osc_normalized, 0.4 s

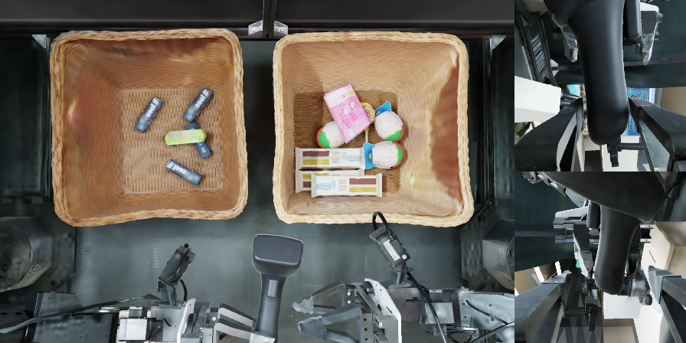R -54 -44 247, -2 100 -1, 5 -1 -100, 62. L -83 8 240, -1 -100 -2, 0 -2 100, 37. Camera 115 20 801, 5 0 -100, 1 -100 0

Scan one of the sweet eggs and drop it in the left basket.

[-0.025, -0.276, 0.015, -0.088, -0.391, 0.110, -1.00, 0.000, 0.000, 0.000, -0.003, -0.003, -0.002, 1.00]
